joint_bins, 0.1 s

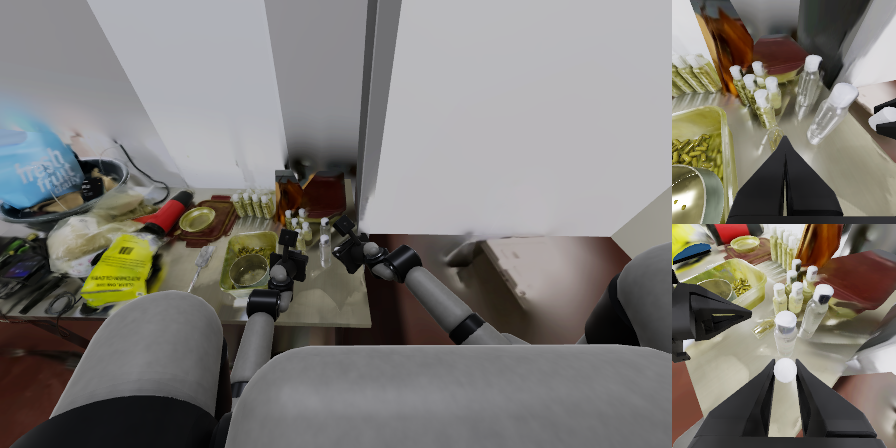R joints 4 16 -32 -106 -5 37 -20, 518 51 114, 52 60 -61, 76 -66 1, 24. L joints 28 12 0 -116 -4 22 -18, 526 167 94, 86 -25 -45, -27 -96 1, 0. Torso joints 720. Base. Camera 64 58 706, 69 0 -72, 0 -100 0

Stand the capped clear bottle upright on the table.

128 128 128 128 128 129 128 56 127 127 128 127 128 137 132 62 128 128 128 128
